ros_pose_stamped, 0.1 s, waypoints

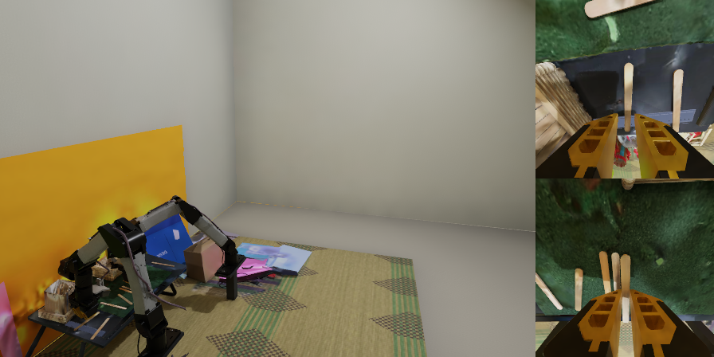R 311 30 46, 12 -5 -99, 1 -100 5, 8. L 338 269 32, 13 -1 -99, -99 7 -13, 20. Camera -665 1167 855, 30 -92 -25, -95 -31 0
right_pose: {position: {x: 0.3107, y: 0.0304, z: 0.0460}, orientation: {x: 0.998, y: 0.005, z: 0.062, w: 0.023}}
right_gripper: {position: 0.0078}
left_pose: {position: {x: 0.3376, y: 0.2687, z: 0.0317}, orientation: {x: -0.680, y: 0.730, z: -0.049, w: 0.042}}
left_gripper: {position: 0.0197}

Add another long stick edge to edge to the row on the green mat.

right_pose: {position: {x: 0.3088, y: 0.0312, z: 0.0436}, orientation: {x: 0.998, y: 0.001, z: 0.060, w: 0.023}}
right_gripper: {position: 0.0035}
left_pose: {position: {x: 0.3366, y: 0.2672, z: 0.0307}, orientation: {x: -0.677, y: 0.733, z: -0.053, w: 0.035}}
